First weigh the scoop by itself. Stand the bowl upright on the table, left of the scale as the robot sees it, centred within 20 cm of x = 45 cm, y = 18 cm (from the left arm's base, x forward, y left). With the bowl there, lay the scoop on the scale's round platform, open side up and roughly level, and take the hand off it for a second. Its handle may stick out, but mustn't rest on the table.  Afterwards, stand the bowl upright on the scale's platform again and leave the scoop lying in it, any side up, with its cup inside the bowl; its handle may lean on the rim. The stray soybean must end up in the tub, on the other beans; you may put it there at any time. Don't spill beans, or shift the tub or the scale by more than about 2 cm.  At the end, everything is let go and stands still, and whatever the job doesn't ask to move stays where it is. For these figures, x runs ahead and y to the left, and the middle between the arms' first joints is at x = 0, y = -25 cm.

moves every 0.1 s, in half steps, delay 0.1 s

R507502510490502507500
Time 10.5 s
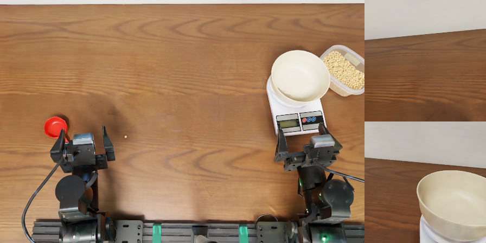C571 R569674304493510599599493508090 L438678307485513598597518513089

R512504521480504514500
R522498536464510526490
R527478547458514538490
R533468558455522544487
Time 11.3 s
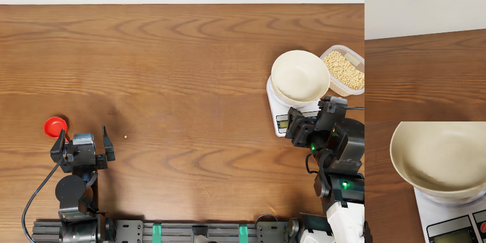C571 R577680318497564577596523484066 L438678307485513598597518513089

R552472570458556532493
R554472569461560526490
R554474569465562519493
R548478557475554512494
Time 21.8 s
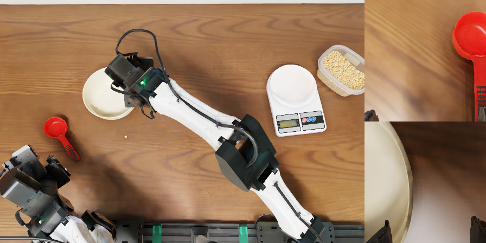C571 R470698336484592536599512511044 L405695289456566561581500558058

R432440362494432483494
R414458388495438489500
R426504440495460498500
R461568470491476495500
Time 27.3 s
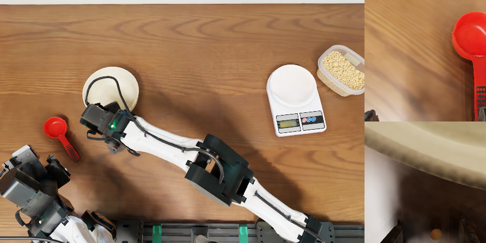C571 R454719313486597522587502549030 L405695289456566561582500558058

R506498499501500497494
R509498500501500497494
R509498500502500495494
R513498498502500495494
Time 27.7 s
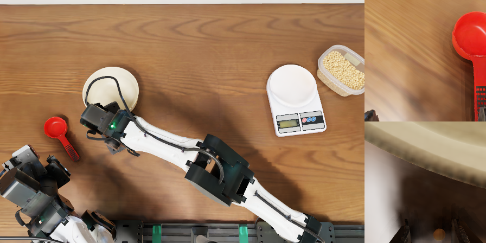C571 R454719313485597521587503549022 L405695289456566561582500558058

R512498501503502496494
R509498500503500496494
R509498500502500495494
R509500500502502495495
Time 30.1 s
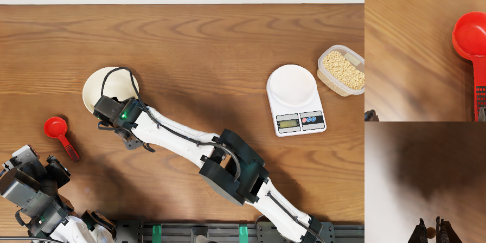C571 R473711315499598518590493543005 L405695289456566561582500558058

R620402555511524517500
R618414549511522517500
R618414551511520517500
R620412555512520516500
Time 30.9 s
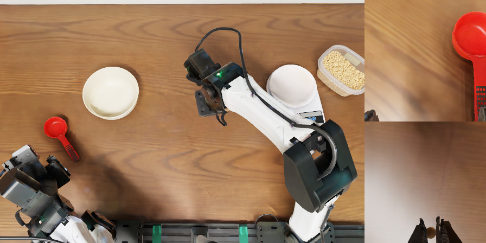C571 R524698330506598519599492512005 L406695289456566561582500558058

R621422552514516515500 L537532526
R620424550514516515500 L538550519496490497500
R619424549516514514500 L537562513493484495500
R619420553518514514500 L531562509494480496500
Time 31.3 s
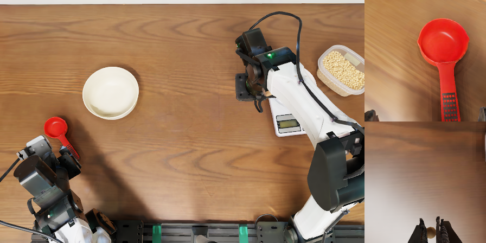C571 R550693337508598518600493496005 L413696296460563567586500552058

R620412559521514512500 L527562505491478495500
R619404571528514511500 L522562500490478498500
R623410574528514511500 L508550489491480500500
R624422571522514509500 L495538480493482499500
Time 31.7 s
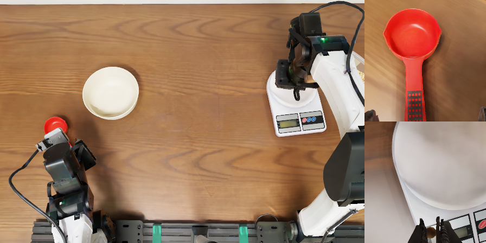C571 R575687343510598520598493482005 L420701302460564565585499553058

R625432570520514508500 L489530478494484501500
R625436570521514507500 L493528481494490501500
R628434571523514506500 L496528482492492502500
R631432572523516506500 L498528481492494502500
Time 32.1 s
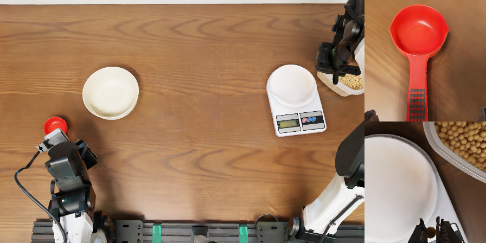C571 R600682350512597520595494469005 L419702301457564563582498558058

R612460566522512505500 L499524485494496501500
R594488561524510504500 L498514492
R551514546520504504500 L501506497
R525524541520500504500
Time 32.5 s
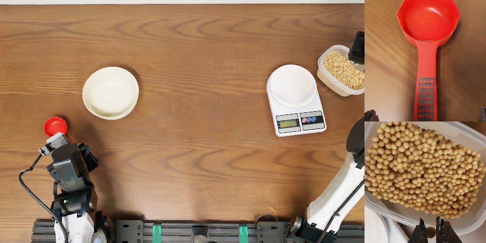C571 R621684356514597521591496458005 L419705299455566560580500560058

R500526531518496505500
R489534519513496505500
R489532514512496505500
R490526516513496505500
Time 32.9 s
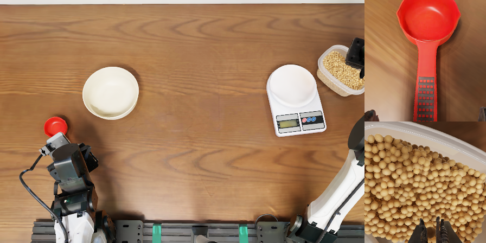C571 R623695358515596523591496458005 L419705299455566560580501560058

R493522521515496504500
R492526520513496505500
R492524520513498505500
R490528520512498505500
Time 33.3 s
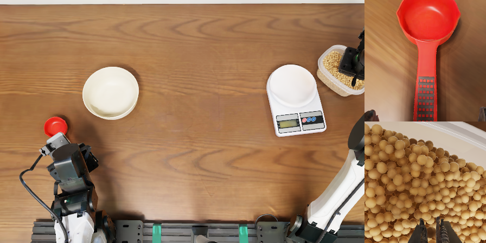C571 R623705358515596524591496458005 L419705299455566560580501560058

R490512520512498505500
R491494522512498505500
R491484522512498505500
R491482522512498505500
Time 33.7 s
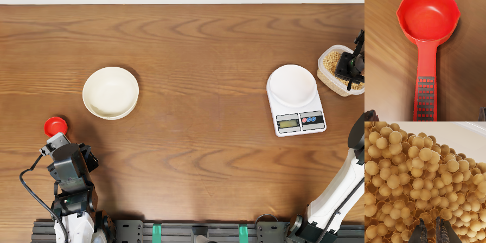C571 R623708357515596524591496458005 L419705299455566560580501560058

R491482522512498505500
R491482522512498505500
R492482520512498505500
R494484519509498505500
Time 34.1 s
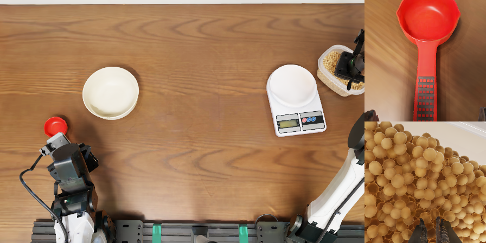C571 R623708358514596525591498459005 L419705299455566560580501560058

R497484512508498503500
R501486511
R502486508
R504488505
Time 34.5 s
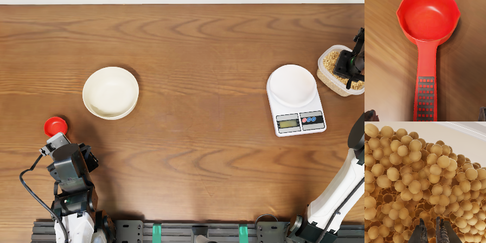C571 R622708360511595528592501460005 L419705299455566560580501560058

R504488503
R504488503
R505488502
R504488503
R504488503
R504490503
R504490503
R504490503
R504490503
R504490503
R504490503
R504490503
R503492501
R503496501
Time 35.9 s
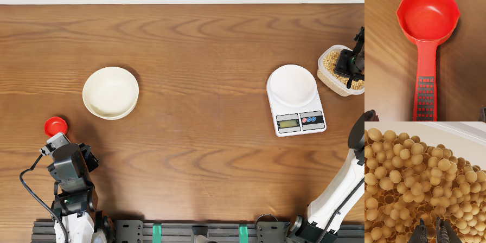C571 R622707360511595529592501460005 L419705299455566560580501559058

R502498499
hold
hold
hold
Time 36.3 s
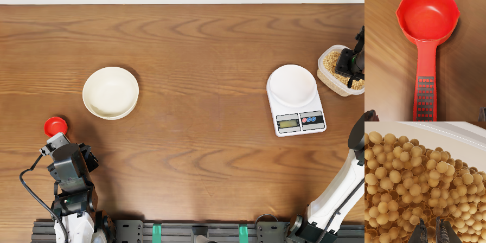C571 R622706360512595530591501460005 L419705299455566560580501559058

hold
R497502499500500500519
R499502498499500498519
R499500498498500501510
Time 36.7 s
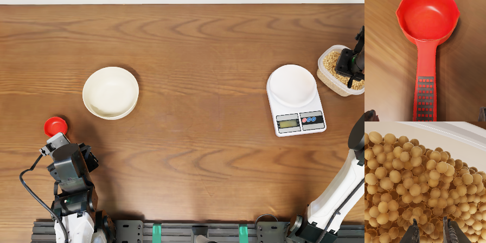C571 R622706360512595530591501460018 L419705299455566560580501559058

hold
R496478491
R492458484
R489422477
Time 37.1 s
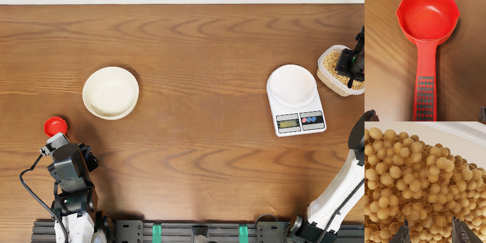C571 R621705359511595528591501460023 L419705299455566560580501559058

R488394475
R490400480505500497500
R493420486505500497500
R497464490
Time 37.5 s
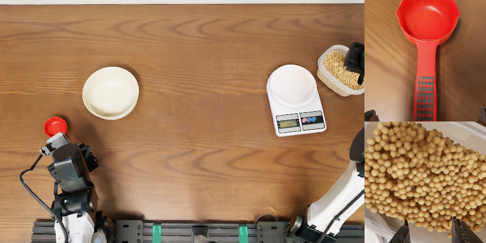C571 R619689355512595530591501460023 L419705299455566560580501559058

R499496494
R500510496
R500512496
R500512496
R500512496
R498510496
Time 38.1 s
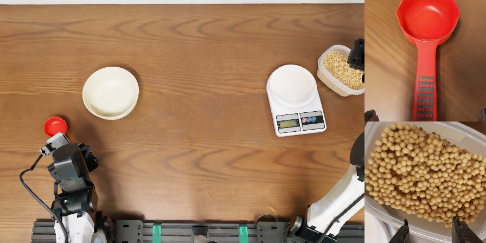C571 R619685354512594531591501460023 L419705299455566560580501559058

R499510498
R500510500
R500508500
R500508500
R500508500
R500508500
R500508500
R500508500
R500508500
R500508500
R500506500
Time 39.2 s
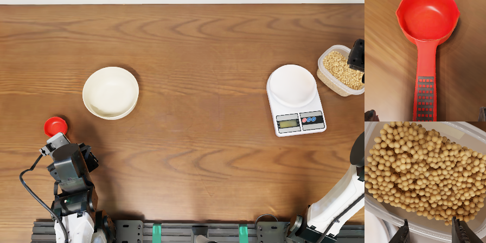C571 R619685354512595530591501459023 L419705299455566560580501559058

R500504500
hold
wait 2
L492512511
L485526520
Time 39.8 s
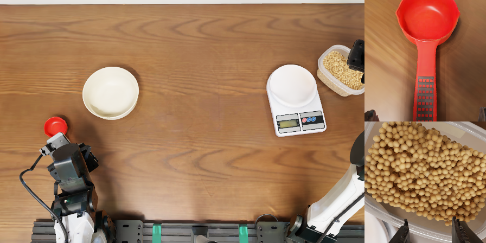C571 R619686354512595529591501459023 L419705300455565561580500559058

L480550528495504498500
L475566526490504498500
L476564523489504496500
L481560516488504497500
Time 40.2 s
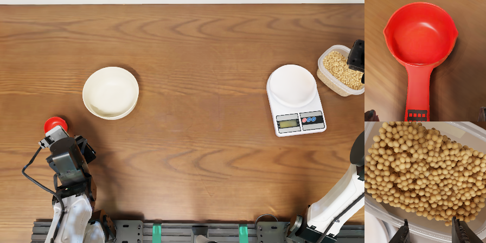C571 R619686354512595529591501460023 L414713307455564562581499559058

L484544517492504497500
L482538518495502498500
L486520513
L489508510
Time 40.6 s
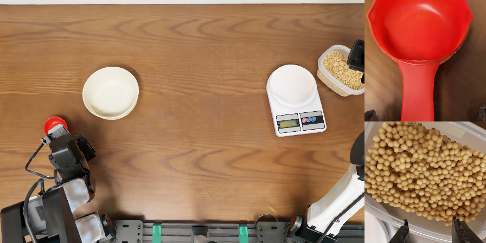C571 R619686354512595529591501460023 L413719309457567560581500558058

L490494512
L488492512
L490492512501500502494
L488492512501500502494
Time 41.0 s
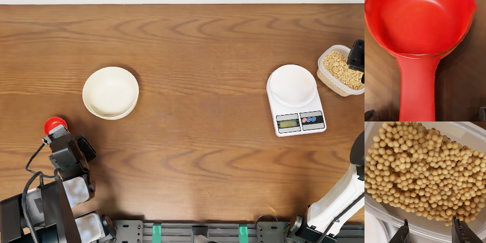C571 R619686354512595529591501460023 L413720309457568560582501558057

L491492513503500501488
L494496510501500502488
L497500504500500500488
L497498504501500502488
